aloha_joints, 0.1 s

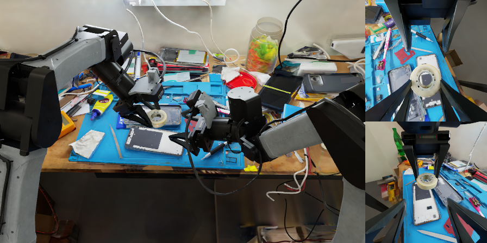R joints 29 109 46 39 -37 -14, 351 2 92, 34 88 -32, 93 -37 -2, 79. L joints -17 132 115 -76 41 95, 383 75 95, -24 -61 -76, -93 36 1, 50. Camera -123 -5 703, 62 0 -78, 0 -100 -1
[-0.305, 2.312, 2.002, -1.327, 0.708, 1.655, 0.51, 0.508, 1.902, 0.796, 0.685, -0.648, -0.246, 0.81]

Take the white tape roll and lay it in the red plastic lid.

[-0.305, 2.312, 2.002, -1.328, 0.710, 1.657, 0.39, 0.523, 1.922, 0.829, 0.678, -0.634, -0.241, 0.81]
